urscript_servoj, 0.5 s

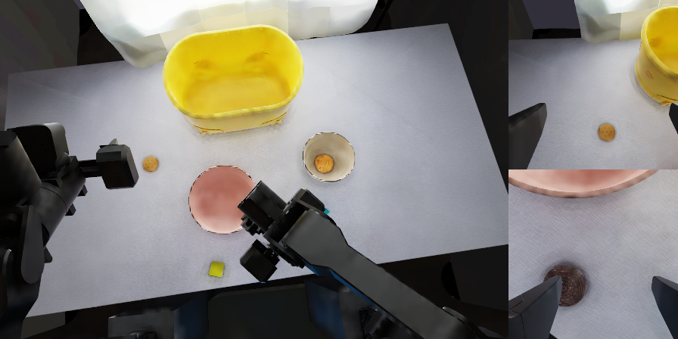R joints 43 86 57 -51 0 0, 208 -55 63, 13 11 -99, 68 -73 0, 63. L joints 0 71 74 -44 1 0, 356 246 266, 76 -2 -65, -2 -100 1, 86. Camera 157 -4 757, 27 -3 -96, -10 -99 0
servoj([0.7568, 1.5048, 0.9949, -0.8917, 0.0055, 0.0043]) # right
rq_move(67) # right
servoj([-0.0054, 1.2344, 1.2841, -0.7618, 0.0115, 0.0001]) # left
rq_move(0) # left

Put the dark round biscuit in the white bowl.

servoj([0.9025, 1.4334, 0.8819, -0.8528, 0.0050, 0.0022]) # right
rq_move(65) # right
